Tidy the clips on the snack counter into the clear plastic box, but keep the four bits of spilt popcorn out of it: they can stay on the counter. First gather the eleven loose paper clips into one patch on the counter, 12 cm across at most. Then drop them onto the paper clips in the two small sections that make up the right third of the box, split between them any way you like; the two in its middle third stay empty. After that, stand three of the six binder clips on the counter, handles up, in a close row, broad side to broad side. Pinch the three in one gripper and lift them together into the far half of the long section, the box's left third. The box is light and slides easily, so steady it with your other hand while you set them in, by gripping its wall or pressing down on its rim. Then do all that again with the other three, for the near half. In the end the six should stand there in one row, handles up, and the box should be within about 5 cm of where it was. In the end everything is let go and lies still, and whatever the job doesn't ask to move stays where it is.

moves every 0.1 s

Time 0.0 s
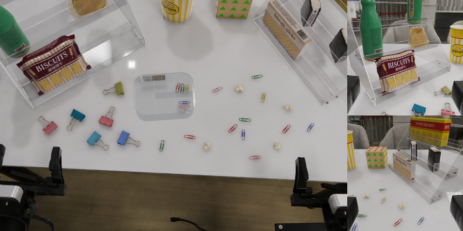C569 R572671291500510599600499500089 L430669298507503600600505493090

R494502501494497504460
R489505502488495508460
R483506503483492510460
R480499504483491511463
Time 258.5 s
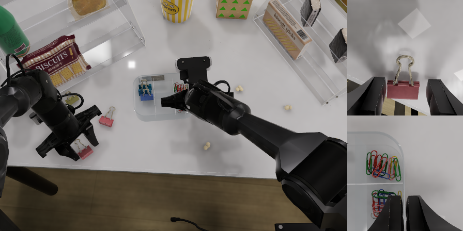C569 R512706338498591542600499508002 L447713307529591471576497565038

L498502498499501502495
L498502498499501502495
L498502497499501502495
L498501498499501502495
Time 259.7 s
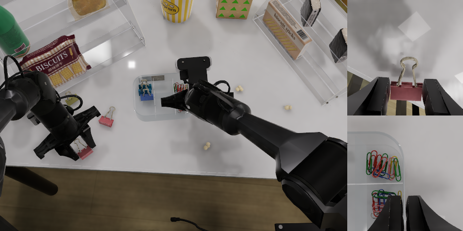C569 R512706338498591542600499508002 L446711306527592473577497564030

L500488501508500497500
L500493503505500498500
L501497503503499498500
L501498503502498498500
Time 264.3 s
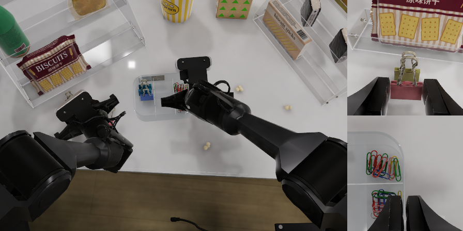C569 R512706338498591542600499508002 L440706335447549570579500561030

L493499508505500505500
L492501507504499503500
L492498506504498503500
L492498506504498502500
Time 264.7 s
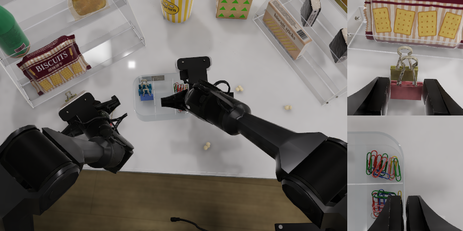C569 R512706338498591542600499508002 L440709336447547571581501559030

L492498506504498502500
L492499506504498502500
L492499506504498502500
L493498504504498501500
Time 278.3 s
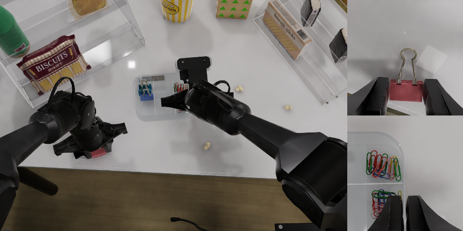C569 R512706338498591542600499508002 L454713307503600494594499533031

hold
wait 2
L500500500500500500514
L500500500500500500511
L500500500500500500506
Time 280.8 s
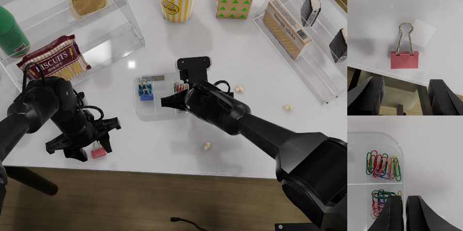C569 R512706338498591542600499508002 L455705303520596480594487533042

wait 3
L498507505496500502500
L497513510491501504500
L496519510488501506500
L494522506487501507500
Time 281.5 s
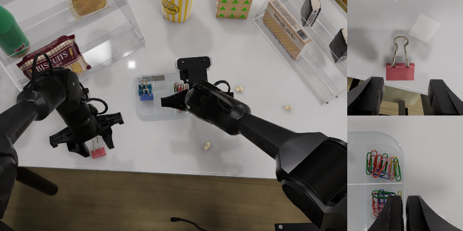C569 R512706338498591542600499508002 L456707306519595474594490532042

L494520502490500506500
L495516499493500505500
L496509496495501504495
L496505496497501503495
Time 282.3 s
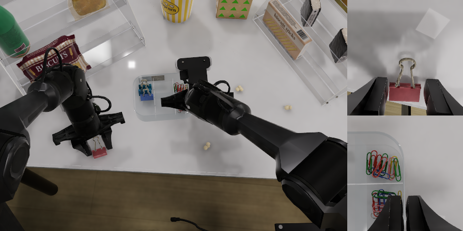C569 R512706338498591542600499508002 L455713308515593467594497533033

L498501496498501502495
L498501496498500501495
L499500496498500501495
L499500496498500501495
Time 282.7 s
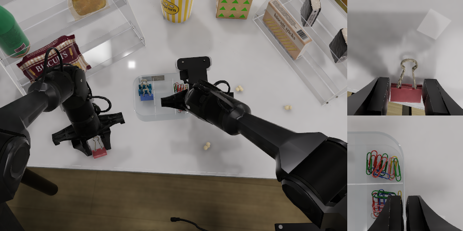C569 R512706338498591542600499508002 L454713308514593467594498533030

L499500496498501501495
L500495496503501498508
L500490496508501496500
L499486498512501495500
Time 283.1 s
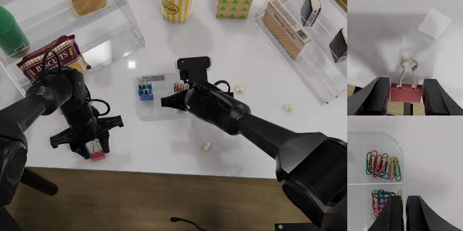C569 R512706338498591542600499508002 L454711305514594467595497532030

L501484504517500493500
L502490510515499494500
L502495511511498496500
L502499512508497497500
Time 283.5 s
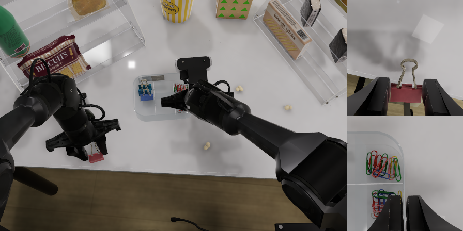C569 R512706338498591542600499508002 L454708304517595475595491529030

L502500512507497497500
L502500512506498498500
L502500512506498498500
L502500510505498498500
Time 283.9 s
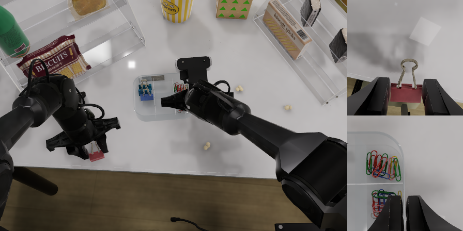C569 R512706338498591542600499508002 L454708305518596477595489531030

L501499508504499499500
L501499505
hold
hold
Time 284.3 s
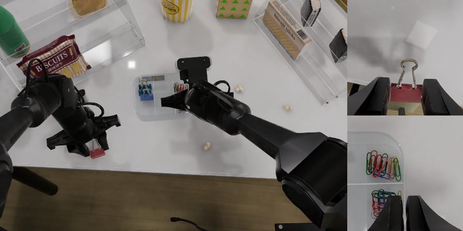C569 R512706338498591542600499508002 L454708306519596480594488531030

hold
L497497506503497499500
L494495511507494497500
L493495512512490495500
L494497508515488493500
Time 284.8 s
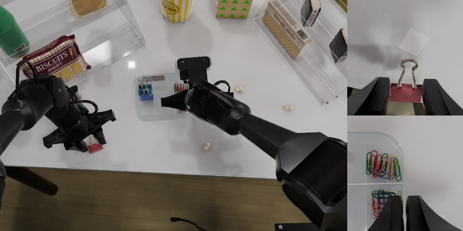C569 R512706338498591542600499508002 L453707309524597490591481536030

L496499506518486493500
L496499507519486494500
L495498510521486496500
L494498513522486497500
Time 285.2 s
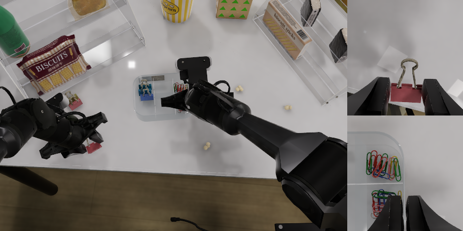C569 R512706338498591542600499508002 L452706310531594512583467544030

L493498516523486499500
L492498518524486501500
L490498520524486504500
L489497522524487506500
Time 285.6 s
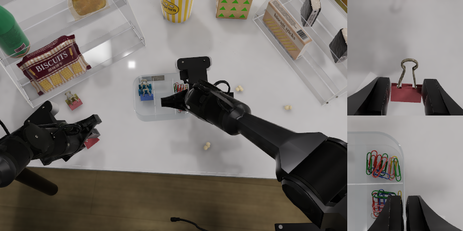C569 R512706338498591542600499508002 L450706313528588538576455547030

L488497524523488509500
L487496525523489512500
L486495526522490517500
L485494527521490520500
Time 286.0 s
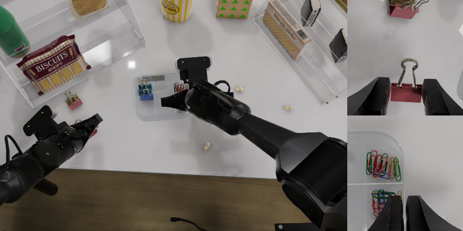C569 R512706338498591542600499508002 L448705319515579559576452544030

L484495527518490523500
L482496525515490525500
L484495524513491527500
L486491525512491528500
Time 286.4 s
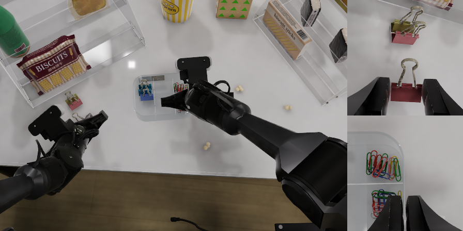C569 R512706338498591542600499508002 L445706324493572569581464546030

L487489525512491529500
L488488523511491529500
L489488520510490529500
L490487519510490530500
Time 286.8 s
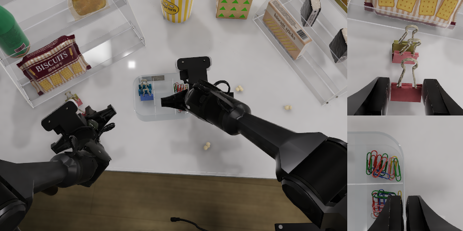C569 R512706338498591542600499508002 L444707328469563571583481553030

L491486517509489530500
L491484516509488530500
L492483512508492523500
L492482509507496516500
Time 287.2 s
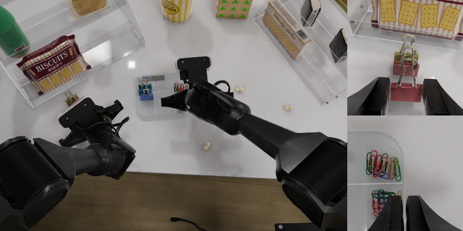C569 R512706338498591542600499508002 L443707331450553568579496561030

L493482507507499511500
L495483507507500510500
L495483507507500509500
L495482507507501509500
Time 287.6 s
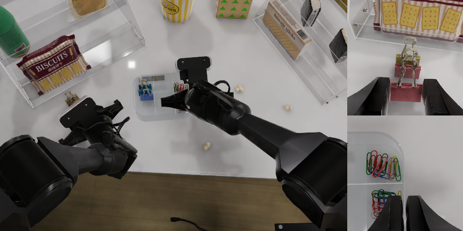C569 R512706338498591542600499508002 L442706332448550569579498562030

L494489508506501508500
L493496509505501506500
L494502508504500504500
L493503507504499503500
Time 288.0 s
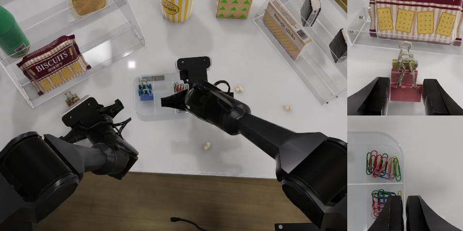C569 R512706338498591542600499508002 L442707333447547571580500560030

L493500505503499502500
L493499505503498502500
L493500505503498502500
L492502505503498502500
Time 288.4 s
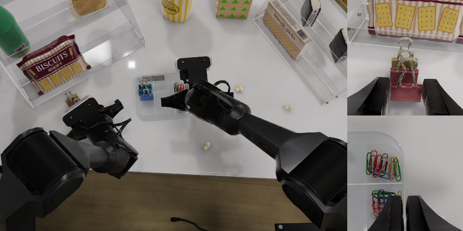C569 R512706338498591542600499508002 L441709334447546571580500560030

L493501505503499501500
L493500504
L494500502
L494500501
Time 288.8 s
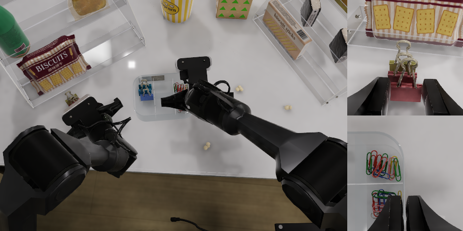C569 R512706338498591542600499508002 L441709335447545572580499560030

L495500500
L495500500
L495500500
L495500500
L496500499
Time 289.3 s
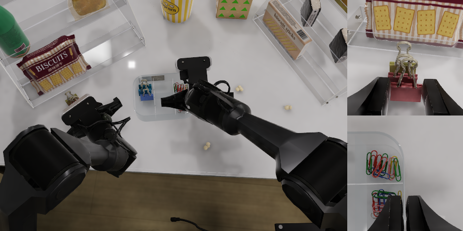C569 R512706338498591542600499508002 L441709336447544572580499560030

L497500499
L497500499
L498500499
L498500499
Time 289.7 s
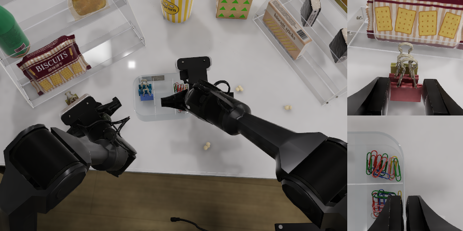C569 R512706338498591542600499508002 L440709336446544572580499560030

hold
hold
L499500499500500501514
L499500499500500501513
L500499500500500500507
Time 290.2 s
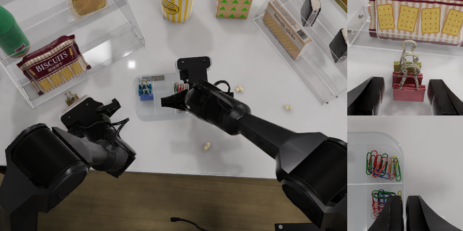C569 R512706338498591542600499508002 L439710335446544571580501560041

L501497501
L502497501
L502497501
L503492499501502498500
L505486496501505496500
L504487495497510493500
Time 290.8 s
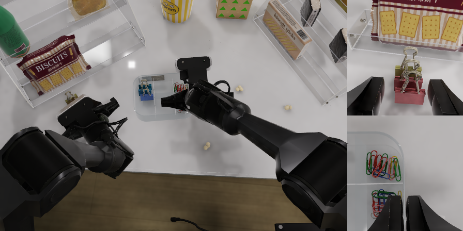C569 R512706338498591542600499508002 L439708335447544572580498560041

L505491497492515491500
L506495499489520491500
L505496500488522491500
L505495499489523492500
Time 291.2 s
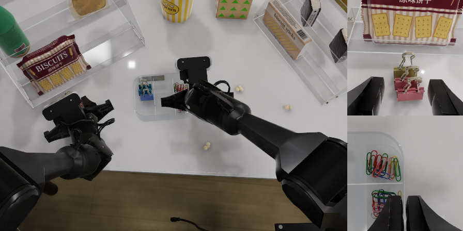C569 R512706338498591542600499508002 L439704334464555575588494547041

L506494499489524493500
L506493500489525494500
L506493500490526496500
L506493500490527498500
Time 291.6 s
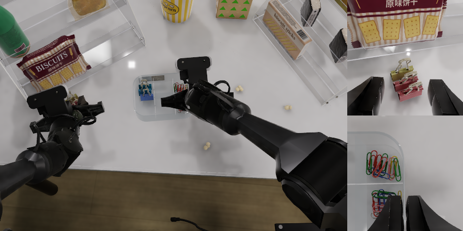C569 R512706338498591542600499508002 L438701334487566574597491524041

L505494500490527499500
L505495500489527501500
L506494502489526502500
L506494503490526503500
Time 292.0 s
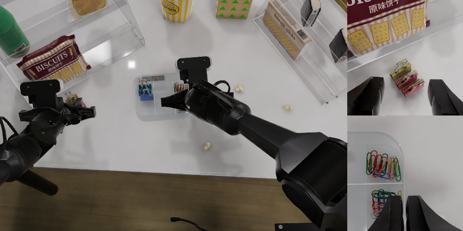C569 R512706338498591542600499508002 L437699334504573568600495500041

L505494503490526503500
L505494502490525503500
L506495502489525503500
L507497500488524503500
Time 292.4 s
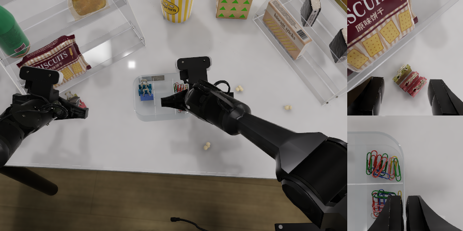C569 R512706338498591542600499508002 L436697335515579559597501475041

L507499499487524503500
L507500498487524503500
L506500498487524503500
L506500497487523503500
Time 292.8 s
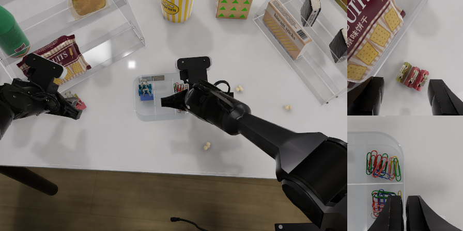C569 R512706338498591542600499508002 L435696337521586546587505452041

L506499496487523503500
L507499495486522503500
L507499495486522502500
L507499494485522502500
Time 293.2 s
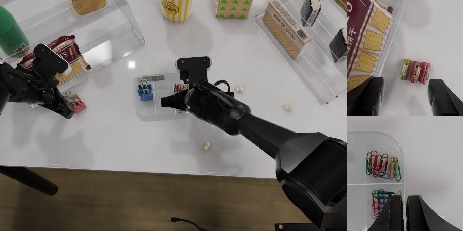C569 R512706338498591542600499508002 L435696338522592533573506432041

L507499493485522502500
L508499492488515500500
L509499491491509498500
L510499491493504496500
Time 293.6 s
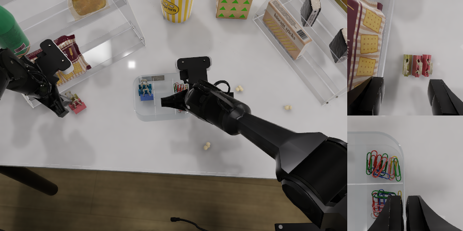C569 R512706338498591542600499508002 L433696338521595523562505422041

L511498491494502495500
L511498491494501495500
L511498491494501495500
L510498492495501496500
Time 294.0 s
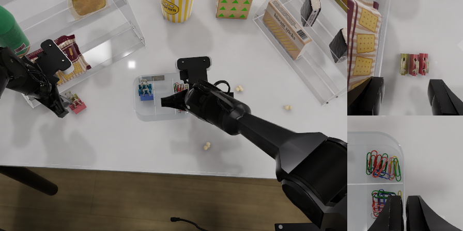C569 R512706338498591542600499508002 L434696337522595521562503421041

L508499494497501496500
L507499496498501497500
L505500498
L502500498
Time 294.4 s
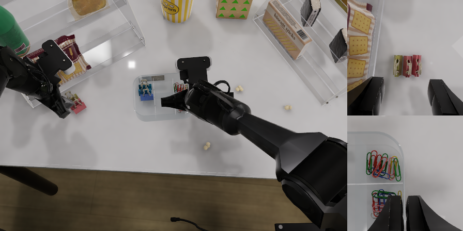C569 R512706338498591542600499508002 L436695336525595519561500421041

hold
hold
hold
L503505503
L506509505
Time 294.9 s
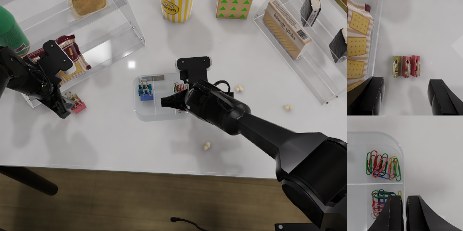C569 R512706338498591542600499508002 L436696336525595518561499421041

L507511506
L506510507
L503506507
L501506506
